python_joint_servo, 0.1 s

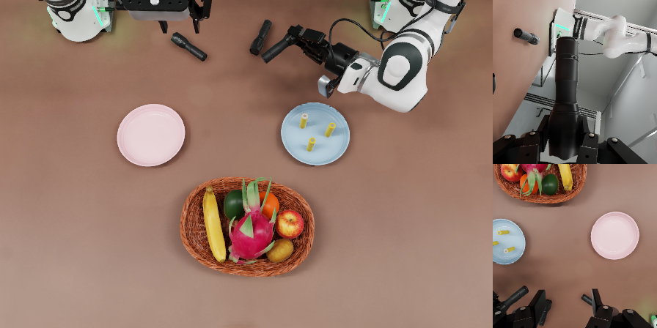R joints 24 3 23 -89 1 91 50, 371 -101 455, -3 0 -100, -2 -100 0, 58. L joints -16 15 -8 -144 -75 91 54, 206 144 211, -59 -81 -5, 15 -18 97, 38. Camera 856 33 1050, -33 -2 -94, 0 100 -2
right.servo_j([0.426, 0.048, 0.408, -1.552, 0.022, 1.583, 0.870])
right.gripper.move(0.058)
left.servo_j([-0.280, 0.255, -0.131, -2.520, -1.306, 1.580, 0.940])
left.gripper.move(0.038)

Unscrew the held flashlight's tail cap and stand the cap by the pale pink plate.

right.servo_j([0.480, 0.135, 0.440, -1.466, -0.042, 1.589, 0.973])
left.servo_j([-0.286, 0.309, -0.151, -2.457, -1.331, 1.572, 1.067])
left.gripper.move(0.000)
